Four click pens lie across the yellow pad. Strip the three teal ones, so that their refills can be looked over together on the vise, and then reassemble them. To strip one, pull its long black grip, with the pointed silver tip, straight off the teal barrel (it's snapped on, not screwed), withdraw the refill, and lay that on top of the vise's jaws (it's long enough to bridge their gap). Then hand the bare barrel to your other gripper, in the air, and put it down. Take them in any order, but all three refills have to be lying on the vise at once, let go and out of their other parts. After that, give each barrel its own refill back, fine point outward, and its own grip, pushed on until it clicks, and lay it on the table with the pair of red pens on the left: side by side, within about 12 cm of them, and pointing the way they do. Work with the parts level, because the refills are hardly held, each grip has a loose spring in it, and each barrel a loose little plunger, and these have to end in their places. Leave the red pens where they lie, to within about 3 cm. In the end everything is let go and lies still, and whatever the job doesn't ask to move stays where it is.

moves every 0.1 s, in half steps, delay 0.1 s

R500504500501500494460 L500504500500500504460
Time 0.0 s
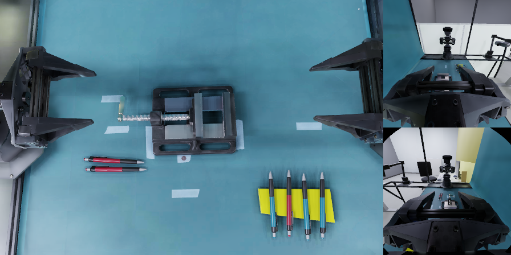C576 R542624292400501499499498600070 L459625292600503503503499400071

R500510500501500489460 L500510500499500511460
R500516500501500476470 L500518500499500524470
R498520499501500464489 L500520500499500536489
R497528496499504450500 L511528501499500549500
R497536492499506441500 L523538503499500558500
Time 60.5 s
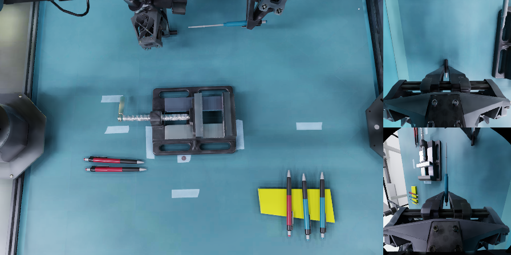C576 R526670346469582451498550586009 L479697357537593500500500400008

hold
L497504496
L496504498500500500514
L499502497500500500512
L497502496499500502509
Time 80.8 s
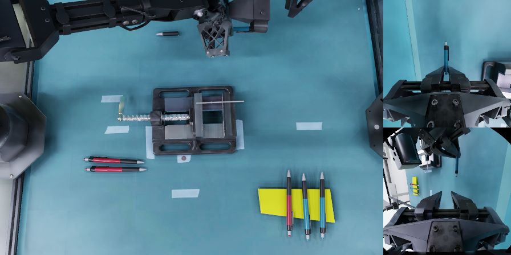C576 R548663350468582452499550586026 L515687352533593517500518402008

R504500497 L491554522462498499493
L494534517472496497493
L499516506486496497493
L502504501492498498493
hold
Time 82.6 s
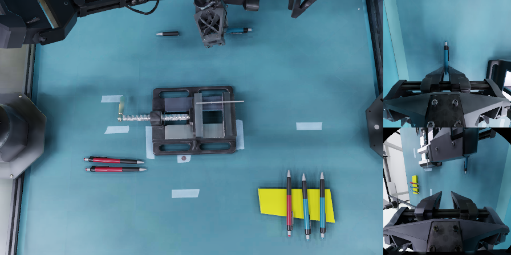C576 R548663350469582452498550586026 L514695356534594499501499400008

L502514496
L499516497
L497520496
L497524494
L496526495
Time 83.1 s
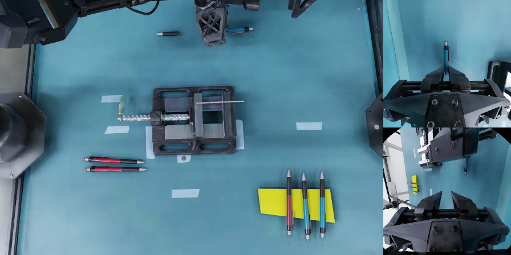C576 R548663350468582452498550586026 L514695356535594500501500400008

L496524495
L495526493
L494526495
L496526495
L497526494
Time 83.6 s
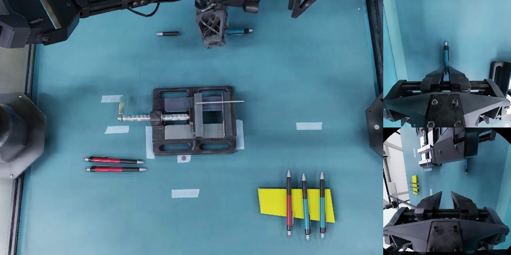C576 R548663350468582452498550586026 L514698356535594500501500400008

L496526495
L500500500500500500493
L500500500
hold
hold
R502502492501502498500 L498504499500500500514
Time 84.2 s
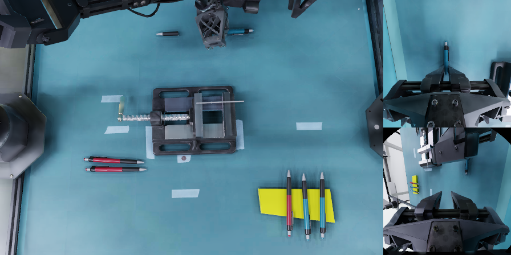C576 R548663350469582452498550586026 L515698357535594500501500400008

R498500483503506499500 L500502500500500500513
R498504461505516498500 L500490500500500500510
R493502440509524500500 L499476502
R489506413513536500500 L499440502
R485508393513544500500 L502404501
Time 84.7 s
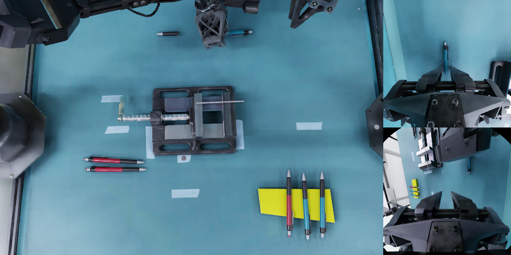C576 R548664342464584459509547588026 L514697356534594499500499400020

R484512370517552498500 L504372500509498496507
R484516357520558497500 L500360496513498496507
R486518349522560493500 L489360474531500496500
R490522355521556490500 L481364450545502496500
R492518403516534495500 L491410448535504498500
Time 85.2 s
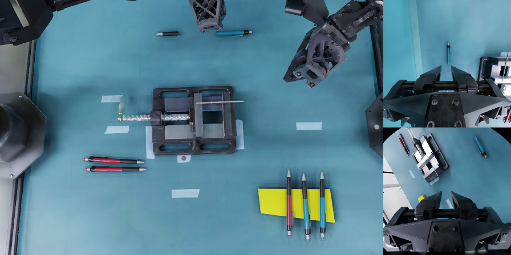C576 R544666309457590491555534576026 L510671355534593514503514401026

R492516415519528494500 L486438441538506500500
R495514448514526494500 L485474468527502500500
R490516414518528491500 L477464461537502499500
R491512439514522494500 L485476468527502500500
R485514407516528490500 L490488463530504500500
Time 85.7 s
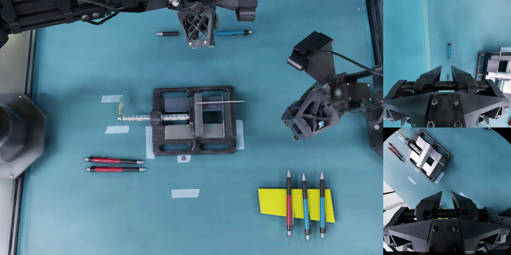C576 R544669290463592508574525563026 L506662347533588535502537407026

R477514387518546487500 L489504465531502500500
R476514355518552482500 L492508476523502499500
R478514347519554481500 L501508485513506500500
R479514363516552481500 L503504495507504499500
R480516373514550482500
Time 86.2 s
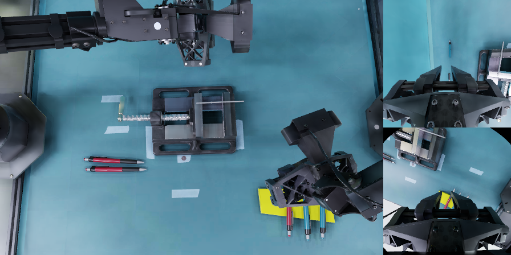C576 R541671261483595528596508528026 L505664344534582546500549413026

R482530396510542485500 L500502496
R484542413508536488500 L501502494
R488556440506524492500 L501500494
R490560459505516496500 L502500492
R491550478503508499500 L501500494
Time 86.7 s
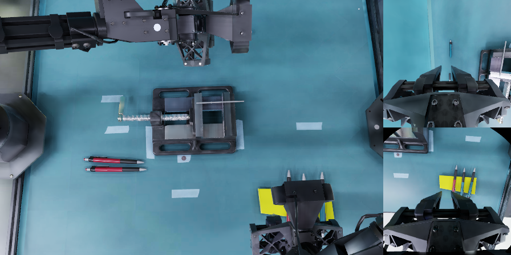C576 R539680244501594534600498503026 L505664344533582547501550413026

R491540491 L503498495
R490522497 L502496496
R493512501
R495506502
R494504503
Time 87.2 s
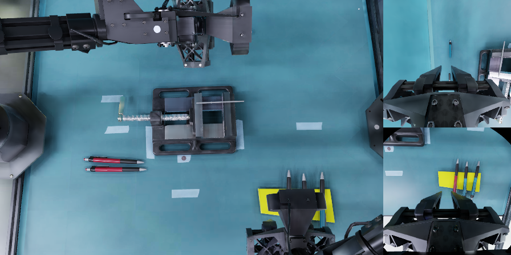C576 R538684242502594533600498502026 L505664343534581547501550413026

R495506504
R494504503
R495504502
R497502501
hold
hold
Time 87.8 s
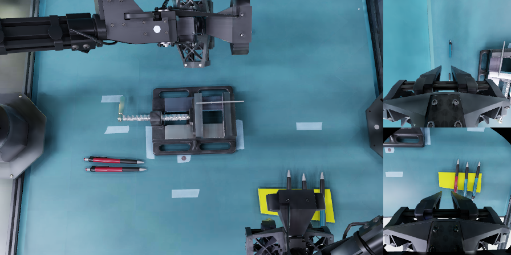C576 R538685243501594535600498501026 L505664343534581547501550413026

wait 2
R510500498
R522502498
R543504500500502500500
R558502501
R549496501
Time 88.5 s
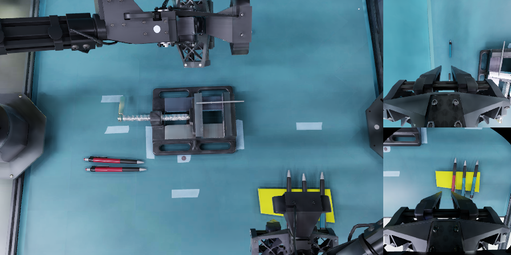C576 R543686242501594535600499500026 L505664343534581547501550413026

R544496502
R540496505
R537498506
R532496503
R529498506
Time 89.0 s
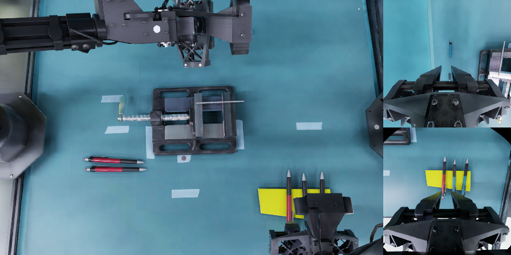C576 R550687241501594535600499501026 L505664343534581547501550413026

R522496505
R521498507
R522498505498502499500
R525498504
R522496505
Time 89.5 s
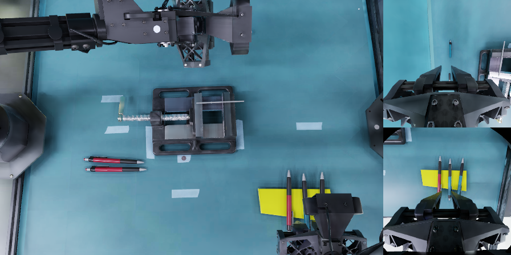C576 R553687241501594535600499500026 L505664343534581547501550413026

R516496504
R511496506
R508496506
R507498508
R508498506
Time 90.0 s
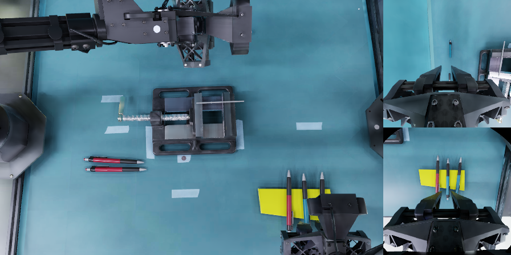C576 R554687241501594535600499500026 L505664343534581547501550413026

R506498505
R504500505
hold
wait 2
R500508500
R499518497
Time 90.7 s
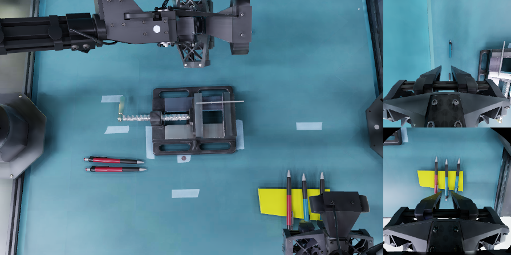C576 R555687242501594534600499500026 L505664343534581547501550413026

R503528499
R503532499
R502534501
R503530499
R504526502
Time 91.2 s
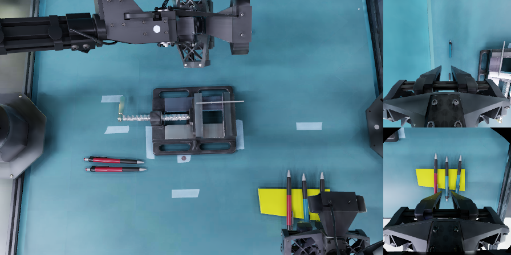C576 R555690241500594533600500499026 L505664343534581547501550413026

R505526503
R504526502
R503528504
R503522504
R503516504
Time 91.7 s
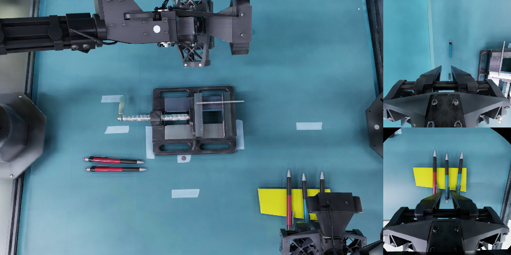C576 R555693241500594533600500499026 L505664343534581547501550413026

R504512505
R503512504
R503512504
R503510504
R502506501
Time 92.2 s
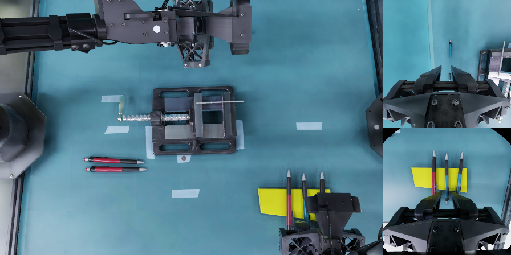C576 R555694241501594534600499499026 L505664343534581547501550413027

hold
hold
hold
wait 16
R500500500500500500474
R500498500500500500474
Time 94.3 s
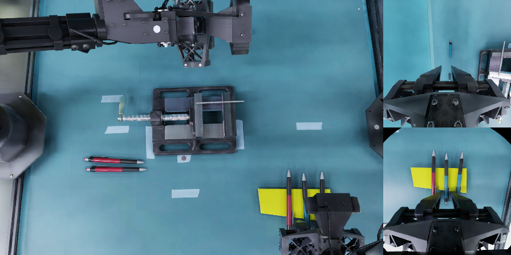C576 R555695241501594534600499500014 L505664343534581547501550413027

R498498499500500500486
R500500500500500500492
R501500498500500500492
R499500497500500500492
R499486497
R500476500
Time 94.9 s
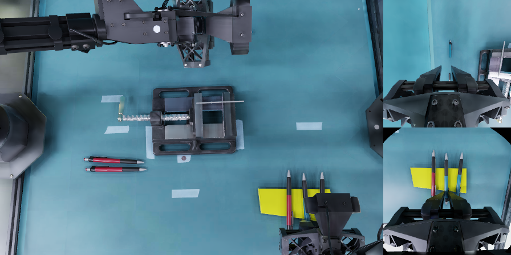C576 R556695242502594535600498499008 L505664343534581547501550413027

R497454501499498502492
R495434502
R491428513495490506492
R489434530496484507492
R486456553497476510492
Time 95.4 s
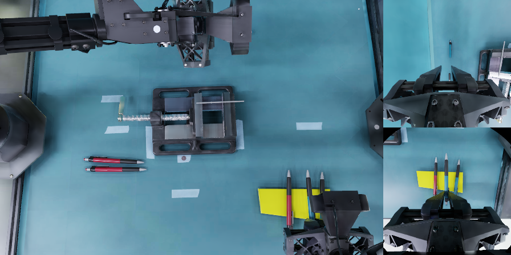C576 R555685243499594535600500505008 L505664343534581547501550413027

R485474578499470511492
R482482601495462513492
R480482616496456516492
R478482630493452519492
R478482637493446519492
